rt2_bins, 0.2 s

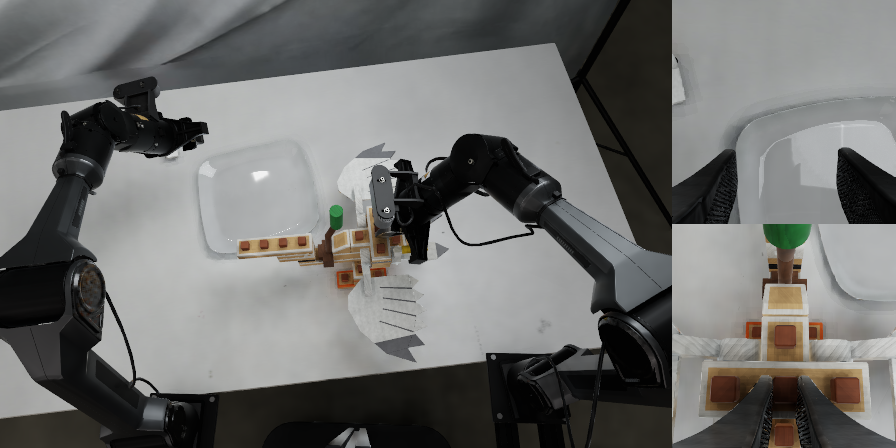R 255 -84 175, 2 52 -85, 100 -3 0, 13. L 484 252 159, 46 -23 -86, -7 -97 22, 51. Camera -20 -13 840, 40 1 -92, -11 -99 -6

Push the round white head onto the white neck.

0 128 128 128 128 128 128 255 139 141 116 122 131 146 123
